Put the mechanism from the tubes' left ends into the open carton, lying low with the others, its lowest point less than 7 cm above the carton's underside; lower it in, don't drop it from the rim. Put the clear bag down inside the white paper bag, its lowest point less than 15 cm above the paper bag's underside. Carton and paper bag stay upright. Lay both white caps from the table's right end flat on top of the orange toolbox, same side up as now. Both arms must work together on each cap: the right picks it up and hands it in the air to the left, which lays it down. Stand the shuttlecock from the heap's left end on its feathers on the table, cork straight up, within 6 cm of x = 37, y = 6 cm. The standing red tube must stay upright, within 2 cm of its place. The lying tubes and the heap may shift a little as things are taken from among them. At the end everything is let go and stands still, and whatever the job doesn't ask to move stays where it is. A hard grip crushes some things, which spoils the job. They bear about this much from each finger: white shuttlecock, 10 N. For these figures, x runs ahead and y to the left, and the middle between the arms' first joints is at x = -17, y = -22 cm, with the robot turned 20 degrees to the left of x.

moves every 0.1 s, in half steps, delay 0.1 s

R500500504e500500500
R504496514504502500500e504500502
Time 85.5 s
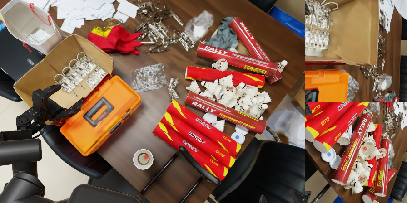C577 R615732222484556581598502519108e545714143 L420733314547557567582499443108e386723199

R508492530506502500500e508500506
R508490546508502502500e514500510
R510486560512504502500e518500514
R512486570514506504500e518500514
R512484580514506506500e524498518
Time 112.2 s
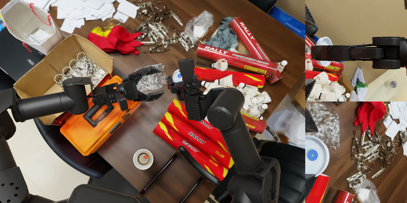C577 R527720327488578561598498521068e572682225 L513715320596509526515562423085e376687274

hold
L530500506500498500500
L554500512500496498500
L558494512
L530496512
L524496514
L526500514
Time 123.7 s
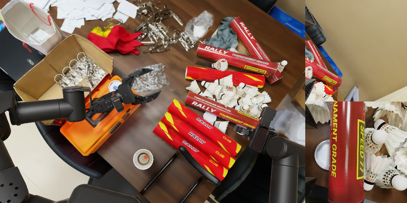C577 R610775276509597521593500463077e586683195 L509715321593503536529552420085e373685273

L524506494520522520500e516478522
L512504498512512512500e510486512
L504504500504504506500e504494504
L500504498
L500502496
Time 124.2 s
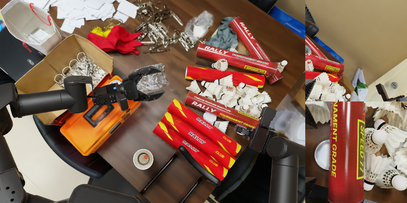C577 R610775276509597521593500463077e586683195 L513715321596510527516562423085e375681277

hold
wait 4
R500512502
R502524506
R502530504
R502528506498502500500
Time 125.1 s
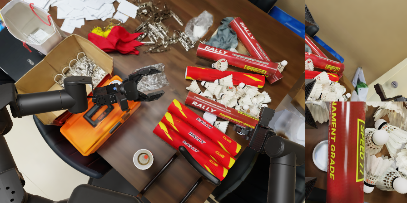C577 R609779277508597521593500464077e585685196 L513715320596510527516561423085e375681277

R504528506
R502528508
R504516504
R504516504
R506520506
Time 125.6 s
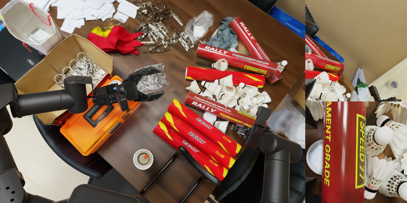C577 R610785278508597521593500463077e583687200 L513715320596510527516561423085e375681277

R504528506
R504528506500502500500
R504528506
R504528506
R504516504
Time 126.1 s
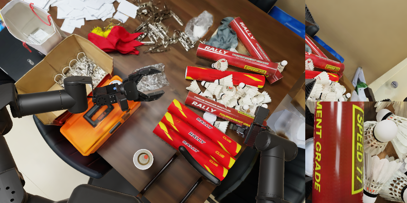C577 R610792280508598521593500462077e581689203 L513715320596510527516561423085e375681277

R504504500500502500479
R506498500500502498479
R504500500500500498483
R502502496500500500489
R502502496500500500489
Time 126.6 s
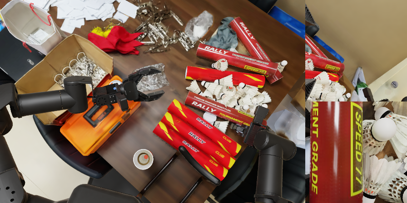C577 R610792281508597521592500462067e581689204 L513715320596510527516561423085e375681277

R502504496500500500489
R496500486
R492498474
R490496468
R492496470
